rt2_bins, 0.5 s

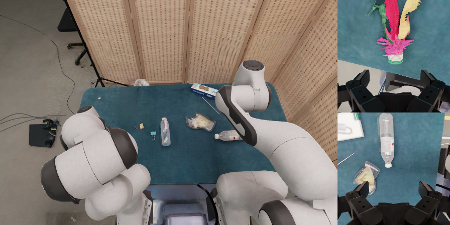R 332 -247 316, 0 -2 -100, -100 -2 0, 85. L 212 375 115, -35 -14 -93, 34 -94 1, 85. Camera -162 48 1128, 54 1 -84, -2 -100 -2

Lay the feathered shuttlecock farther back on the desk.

0 128 128 128 128 128 128 0 128 128 127 129 127 129 0
